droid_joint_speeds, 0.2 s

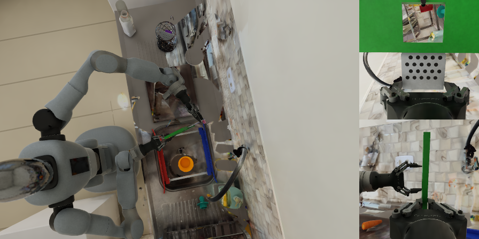R joints -22 64 -57 114 43 0 69, 529 59 162, 96 26 5, 26 -97 0, 12. L joints 151 48 -72 -65 20 -26 -56, 684 96 205, 41 -91 5, 28 7 -96, 92. Camera 537 16 1456, 3 9 -100, 98 -19 1

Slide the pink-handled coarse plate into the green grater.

[0.00, 0.00, 0.00, 0.00, 0.00, 0.00, 0.01, 1.00, -0.03, -0.04, 0.02, -0.11, 0.01, 0.06, 0.02, 0.51]
